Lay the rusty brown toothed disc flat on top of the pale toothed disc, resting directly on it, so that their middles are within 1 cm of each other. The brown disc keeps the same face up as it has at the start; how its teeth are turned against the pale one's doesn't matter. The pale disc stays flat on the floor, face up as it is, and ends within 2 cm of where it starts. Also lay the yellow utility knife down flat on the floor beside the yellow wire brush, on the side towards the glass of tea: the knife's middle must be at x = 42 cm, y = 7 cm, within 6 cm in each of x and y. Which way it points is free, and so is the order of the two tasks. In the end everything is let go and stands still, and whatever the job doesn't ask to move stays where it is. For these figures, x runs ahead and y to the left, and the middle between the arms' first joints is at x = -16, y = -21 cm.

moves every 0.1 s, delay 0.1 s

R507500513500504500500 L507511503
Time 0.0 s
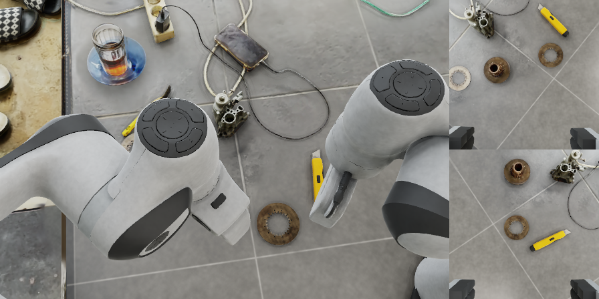C568 R545669309497600501545500589078e650586257 L488669300501600503572501431079e409585214

R513500525500507499500 L515522506
R521500537500512499500 L522534508499500501500
R527500544500515498500 L528545509497500502500
R529500544500516498500 L530550508497499502500
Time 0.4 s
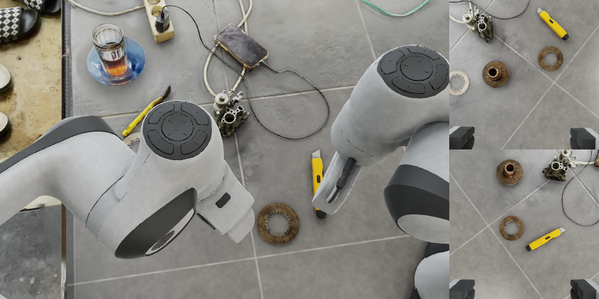C568 R549669316497600500552502585078e649586256 L491674302502600504571501430079e412584218

R530500540500517498500 L532551509496498502500
R530500537500518497500 L532550509496498502500
R531500534500518496500 L533548509496498501500
R523500524500513496500 L526534507497498501500
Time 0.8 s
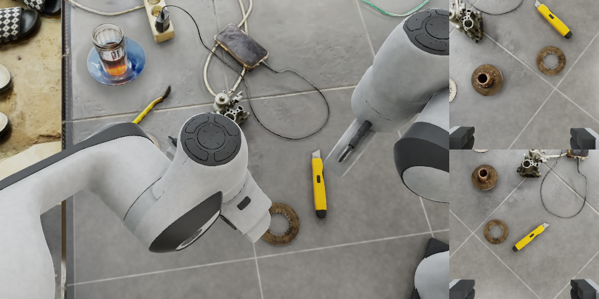C568 R557669328496600500566502575078e648586253 L498688305501600503571501429079e423580229

R524500522500514496500 L526534507497498501489
R526501523500515496500 L527536507498497500489
R531501527500517496500 L529540508498497500500
R525501521499513496500 L523533505498497500505
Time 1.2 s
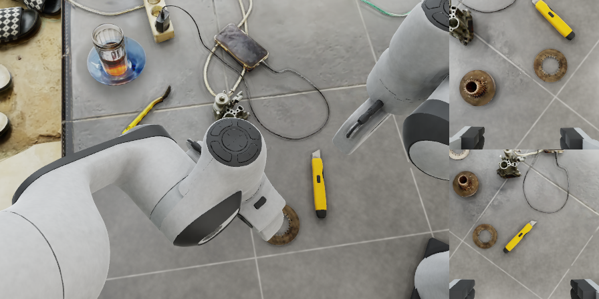C568 R564669334497600501576502565078e647586252 L504697307500600502571501429066e433579239

R529501521499513497500 L524537506497498501494
R532500522499515497500 L525539507498498500494
R538500526500517496500 L528544508
R530500520500513496500 L522536506498498500505
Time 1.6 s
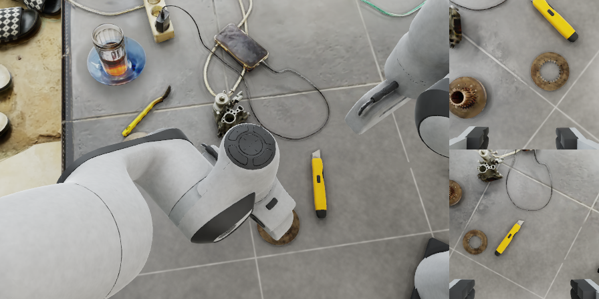C568 R572669341497600500584502554078e646587250 L510706309500600501570501429059e442581248

R531500518499512497500 L522539506498498501495
R533500517499511497500 L523541506499498501495
R538501519499512497500 L525545507
R530500514499510497500 L520537505499498500505
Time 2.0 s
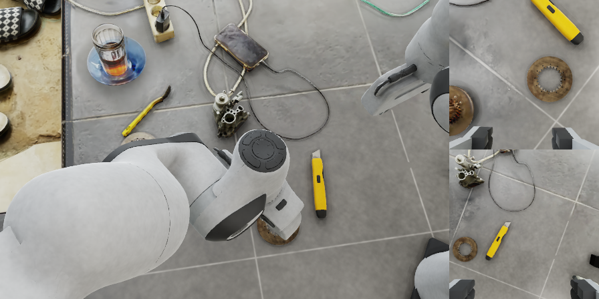C568 R581669347497600500589502545078e645587249 L515716310500600500571500429052e452584256

R520500508499506497500 L519540506
R510500502500503497500 L518542506
R505500500500502497500 L518542506
R505500500500501497500 L517538505
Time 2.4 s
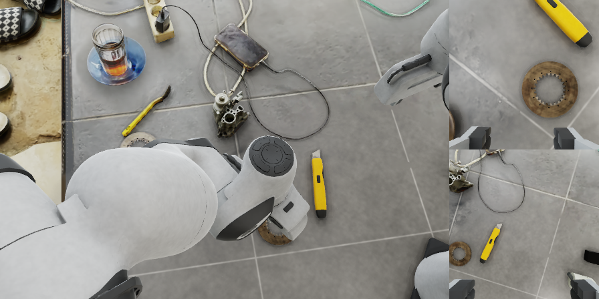C568 R585669348497600500591502541078e645587248 L519726312501600499571499430052e460589264

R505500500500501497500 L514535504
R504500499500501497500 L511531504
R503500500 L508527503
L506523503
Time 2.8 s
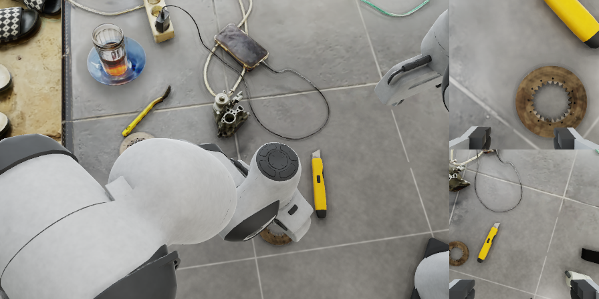C568 R586669348500600500592500540078e645587248 L522735312501600499571499430052e466594269

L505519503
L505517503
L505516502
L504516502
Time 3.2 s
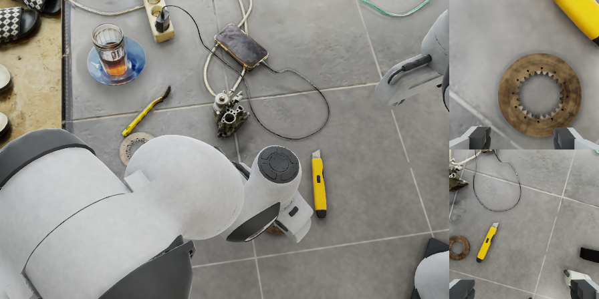C568 R586669348500600500592500540078e645587248 L522738313501600499571498430052e469597271

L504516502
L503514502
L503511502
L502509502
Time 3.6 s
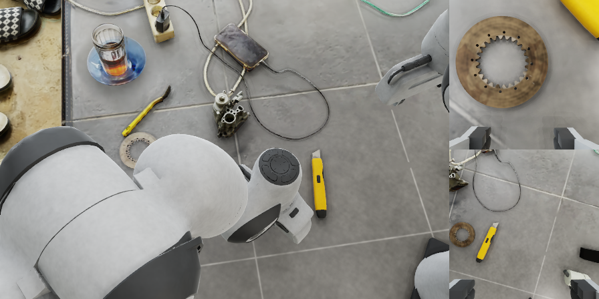C568 R586669348500600501592500540078e644587248 L523741313501600498571498430052e470598273

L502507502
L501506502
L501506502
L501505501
